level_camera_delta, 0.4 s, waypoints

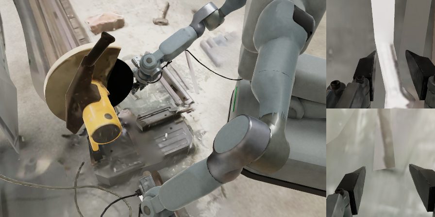R -144 1033 1000, -28 91 29, 75 2 66, 50. L -54 1022 373, -15 94 32, 89 -2 46, 32. Camera 1096, 0 76 65, 100 0 0

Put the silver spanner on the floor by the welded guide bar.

R500500500500500500501 L478531432499468496468
